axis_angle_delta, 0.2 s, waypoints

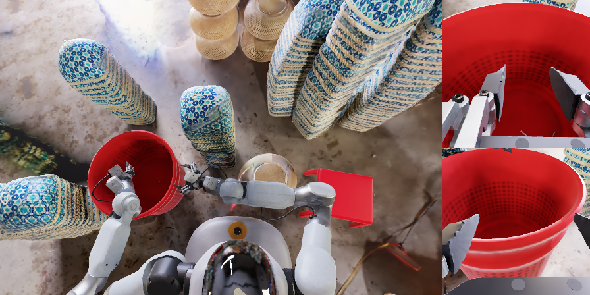R 353 294 489, 27 89 -36, 96 -29 1, 91. L 393 574 464, 64 47 -61, 59 -81 0, 44. Camera 177 12 1507, 29 7 -95, 4 -100 -6

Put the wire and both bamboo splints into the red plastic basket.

right position: -0.1 -1.2 0.6; rotation: -0.10 -0.20 0.97 0.4; gripper: 9.2
left position: -0.1 0.0 0.0; rotation: -0.39 0.90 0.21 0.4; gripper: 4.5
